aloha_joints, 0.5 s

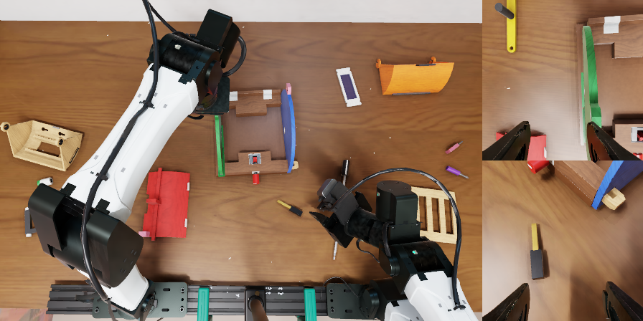R joints 8 47 15 -22 -29 -35, 198 -143 72, 46 55 -70, 78 -62 3, 48. L joints -25 107 102 -71 -12 -22, 389 117 194, 31 10 -94, 1 -100 -10, 38. Camera 63 34 786, 32 0 -95, 1 -100 0
[-0.439, 1.867, 1.779, -1.234, -0.201, -0.386, 0.42, 0.142, 0.820, 0.267, -0.384, -0.505, -0.618, 0.53]

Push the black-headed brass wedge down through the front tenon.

[-0.251, 1.823, 1.734, -1.238, -0.098, -0.125, 0.42, 0.266, 0.913, 0.208, -0.282, -0.460, -0.654, 0.52]
